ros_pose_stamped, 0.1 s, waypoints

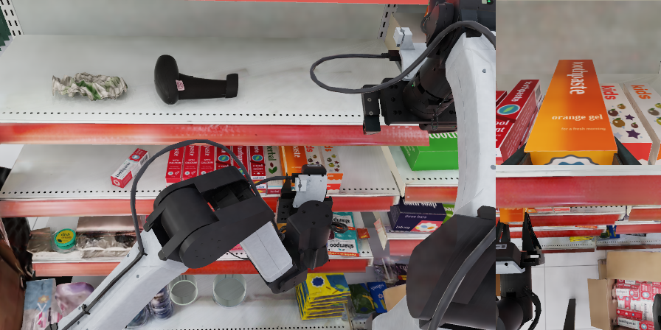R 274 -273 307, 47 -1 -88, -1 -100 1, 97. L 381 -155 86, 100 1 2, 1 -100 -1, 42. Camera -223 -16 702, 72 -4 -69, -4 -100 2
right_pose: {position: {x: 0.2743, y: -0.2725, z: 0.3068}, orientation: {x: 0.971, y: -0.003, z: 0.241, w: 0.004}}
right_gripper: {position: 0.0974}
left_pose: {position: {x: 0.3809, y: -0.1546, z: 0.0858}, orientation: {x: -0.698, y: 0.000, z: -0.716, w: 0.006}}
left_gripper: {position: 0.0415}

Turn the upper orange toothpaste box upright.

right_pose: {position: {x: 0.2738, y: -0.2730, z: 0.3071}, orientation: {x: 0.970, y: -0.003, z: 0.242, w: 0.006}}
right_gripper: {position: 0.0977}
left_pose: {position: {x: 0.3899, y: -0.1552, z: 0.0600}, orientation: {x: -0.699, y: 0.003, z: -0.715, w: 0.007}}
left_gripper: {position: 0.0361}
